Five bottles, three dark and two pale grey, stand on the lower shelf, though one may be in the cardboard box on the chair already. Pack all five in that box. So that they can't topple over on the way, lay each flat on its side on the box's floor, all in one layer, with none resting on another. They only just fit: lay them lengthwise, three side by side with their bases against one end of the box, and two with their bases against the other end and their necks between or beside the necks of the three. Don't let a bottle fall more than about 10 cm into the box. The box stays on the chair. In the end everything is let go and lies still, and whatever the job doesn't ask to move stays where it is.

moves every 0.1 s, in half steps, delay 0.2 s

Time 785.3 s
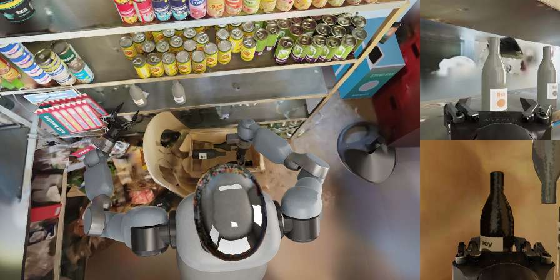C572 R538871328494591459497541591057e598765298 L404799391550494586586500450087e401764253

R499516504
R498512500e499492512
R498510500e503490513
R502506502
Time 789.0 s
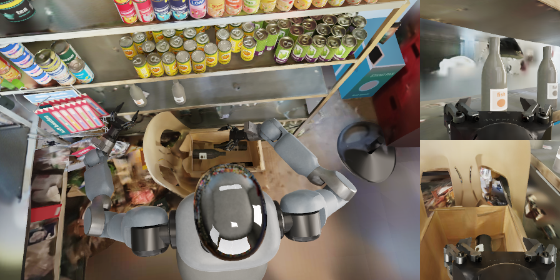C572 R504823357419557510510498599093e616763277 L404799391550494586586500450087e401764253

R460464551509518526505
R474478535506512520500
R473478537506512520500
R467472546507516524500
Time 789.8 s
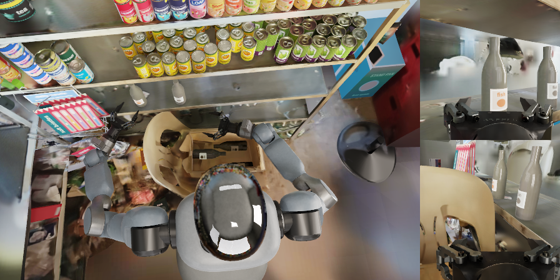C572 R489809376409523534534493594103e601774273 L404799391550494586586500450087e401764253

R473480537506512520500e447524497
R470472551507516524500
R470480536504512519500
R473480539504512517500
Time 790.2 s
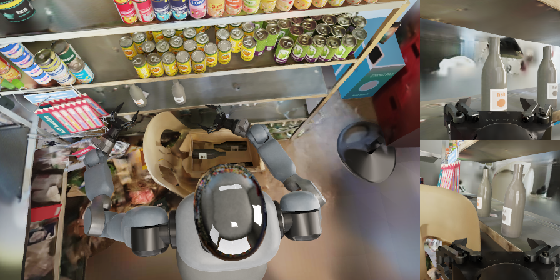C572 R483804383410509543542494591103e592778273 L404799391550494586586500450087e401764253

R476476546506514520500
R471476541506512520500
R487490524504508511500e487498520
R491492521502506509500e498496520
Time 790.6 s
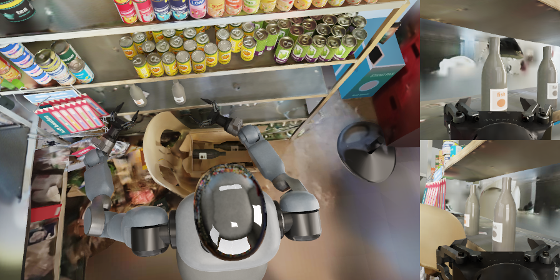C572 R477799391413495550550497587103e583780275 L404799391550494586586500450087e401764253

R487492520503504507500
R484488519502506509500
R486488515502506509500
R489492512501504506500e498496518
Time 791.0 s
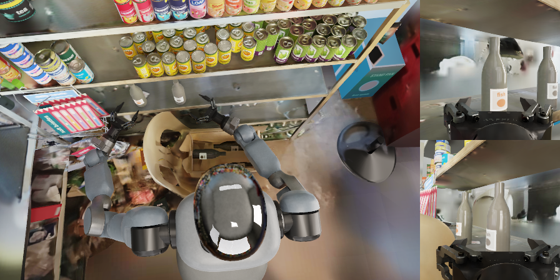C572 R475797395416489553554498584103e580780278 L404799391550494586586500450087e401764253

R493494513501502504500e507492522
R494494509503502503500
R494496509
R490496506501502504500
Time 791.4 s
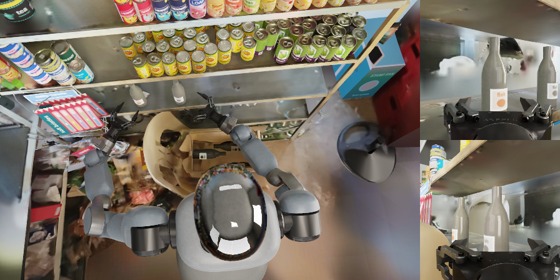C572 R474796397418485556556499583103e578780281 L404799391550494586586500450087e401764253

R492494508
R494496507e506494518
R499496506e513492515
hold
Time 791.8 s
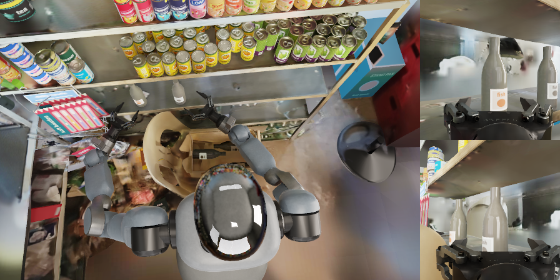C572 R472795398419483556557500582103e578779282 L404799391550494586586500450087e401764253

hold
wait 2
R476494515
R459490528
R458488524
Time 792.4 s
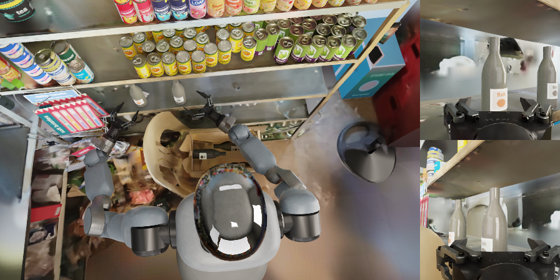C572 R472796400419483556557500582103e577779285 L404799391550494586586500450087e401764253

R469494522
R475500521
R476496515e494488529
R481496512e500488529
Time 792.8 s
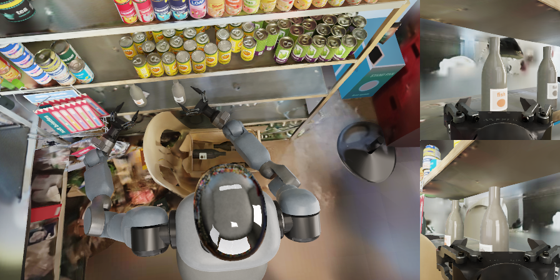C572 R464793404419483556557500582103e572777290 L404799391550494586586500450087e401764253

R484500509
R486498509
R486498507
R489498506
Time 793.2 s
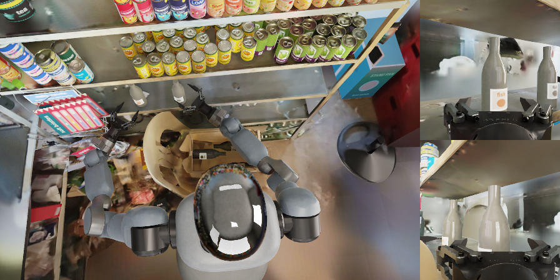C572 R461793407419483556557500582103e571776294 L404799391550494586586500450087e401764253

R491498502e506490518
R491498502500500502472e508490520
R491500504502500500472
R490500506500500498479
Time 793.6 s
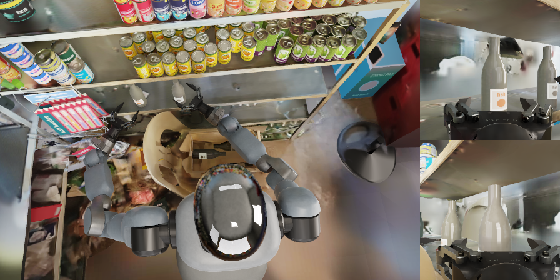C572 R459792408419482556557500582088e570775296 L404799391550494586586500450087e401764253

R491500502500500500494
R494496501500500500460
R496500499500500500460e505496507
R498498498500500500460
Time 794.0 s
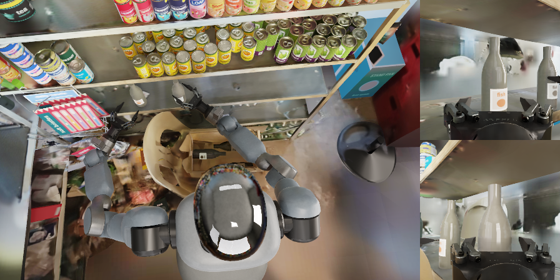C572 R458792409419483557557500582065e570774298 L404799391550494586586500450087e401764253

R498498498500498500460
R498498500500500500460
R498500500500500500460
hold
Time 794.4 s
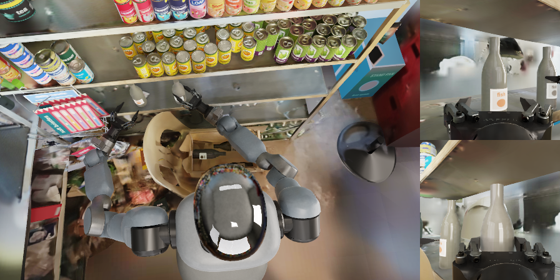C572 R458792408419483557557500582057e574773298 L404799391550494586586500450087e401764253

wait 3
R514470485500498492490
R528440467497494485490
R543436452498492481490
R539440443500490482490
R533456444500490482490
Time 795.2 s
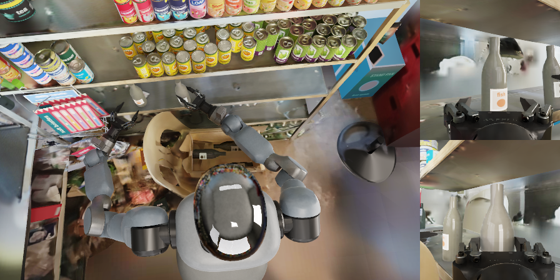C572 R465789404417495555556497583057e584772295 L404799391550494586586500450087e401764253

R536476447500490482490
R539484445498490479490
R538492449498492479490
R536494448500490482490
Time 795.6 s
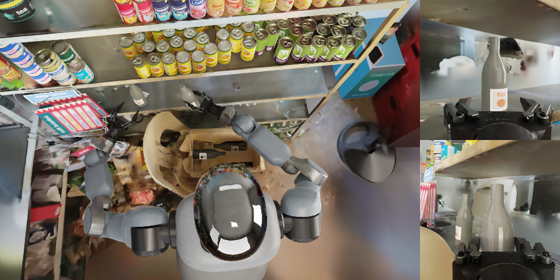C572 R474787394414511550549491587057e600767292 L404799391550494586586500450087e401764253

R536502447500490480490
R541510452498492479490e548478478
R539510451498490479490e542478476
R539512451500490480490
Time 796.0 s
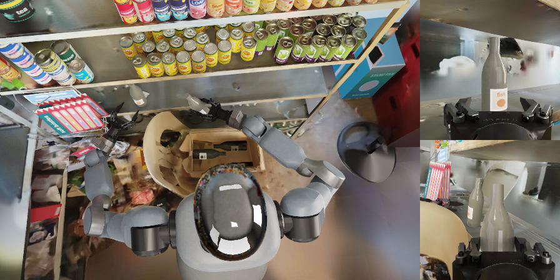C572 R484792383415528544541486590057e613761288 L404799391550494586586500450087e401764253

R542512456500492480490
R541516454498492479490
R539520451499490477490
R539520453499490477490
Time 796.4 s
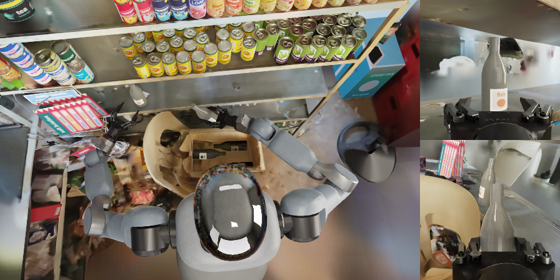C572 R494798374418543538533481592057e622755284 L404799391550494586586500450087e401764253

R539520453498492479490
R538518455500492480490
R539522453501490478490
R541524454499490477490
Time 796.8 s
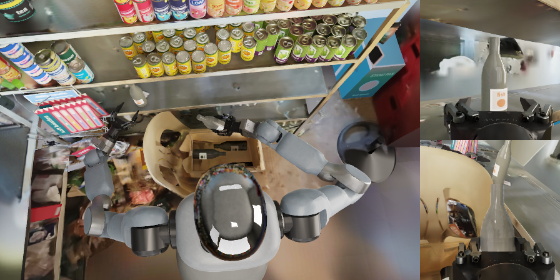C572 R502804366424556533526479594057e628749283 L404799391550494586586500450087e401764253

R540522456498492479490e519478486
R535518463500492482490e517482487
R520510474501494488490
R517506479500496490490
